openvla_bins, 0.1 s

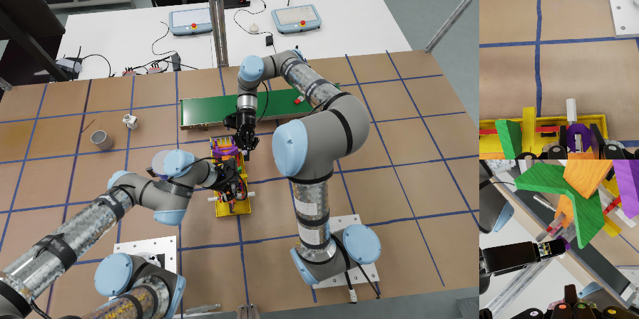R 25 -6 882, 1 99 -13, 69 9 71, 0. L -6 100 875, 53 29 80, 11 91 -40, 25. Camera 1019, -2 -42 -91

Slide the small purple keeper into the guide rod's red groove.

128 128 128 128 128 128 0 127 128 128 128 128 128 0
